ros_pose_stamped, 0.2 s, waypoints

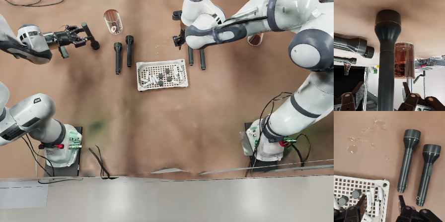R 434 -123 169, 8 4 -100, 19 -98 -3, 54. L 560 413 132, 47 -82 -34, 86 50 -2, 66. Camera -232 -19 1112, 31 0 -95, -3 -100 -1
right_pose: {position: {x: 0.4340, y: -0.1229, z: 0.1685}, orientation: {x: -0.995, y: -0.094, z: -0.041, w: 0.017}}
right_gripper: {position: 0.0545}
left_pose: {position: {x: 0.5603, y: 0.4130, z: 0.1319}, orientation: {x: 0.402, y: 0.712, z: -0.293, w: 0.495}}
left_gripper: {position: 0.0656}

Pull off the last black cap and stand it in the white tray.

right_pose: {position: {x: 0.4186, y: -0.0998, z: 0.1844}, orientation: {x: -0.991, y: -0.107, z: -0.080, w: 0.008}}
right_gripper: {position: 0.0541}
left_pose: {position: {x: 0.5679, y: 0.4110, z: 0.1219}, orientation: {x: 0.404, y: 0.712, z: -0.285, w: 0.498}}
left_gripper: {position: 0.0240}
